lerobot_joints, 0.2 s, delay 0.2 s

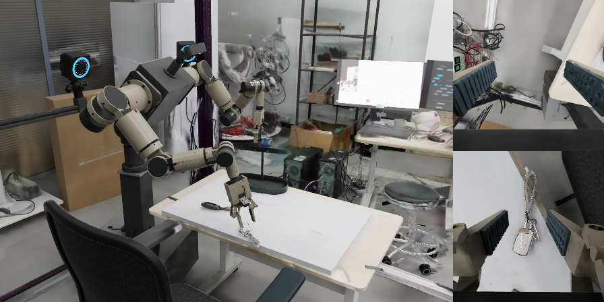R joints -10 88 -110 66 -166 88 63, 556 -333 81, 25 9 -96, -67 -70 -24, 46. L joints -157 -74 117 -118 -37 132 -46, 366 448 146, -3 -2 -100, 4 -100 2, 76. Camera 966 -1672 884, -33 88 -34, 94 35 0
{"right_j1.pos": -10.2, "right_j2.pos": 88.3, "right_j3.pos": -110.1, "right_j4.pos": 65.6, "right_j5.pos": -165.6, "right_j6.pos": 87.6, "right_j7.pos": 62.7, "right_grip.pos": 61, "left_j1.pos": -156.7, "left_j2.pos": -73.9, "left_j3.pos": 116.5, "left_j4.pos": -118.4, "left_j5.pos": -36.7, "left_j6.pos": 131.8, "left_j7.pos": -46.3, "left_grip.pos": 100}

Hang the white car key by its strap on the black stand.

{"right_j1.pos": -2.9, "right_j2.pos": 91.7, "right_j3.pos": -114.5, "right_j4.pos": 51.3, "right_j5.pos": -165.6, "right_j6.pos": 83.8, "right_j7.pos": 68.0, "right_grip.pos": 61, "left_j1.pos": -156.7, "left_j2.pos": -73.9, "left_j3.pos": 116.5, "left_j4.pos": -118.4, "left_j5.pos": -36.7, "left_j6.pos": 131.8, "left_j7.pos": -46.3, "left_grip.pos": 100}
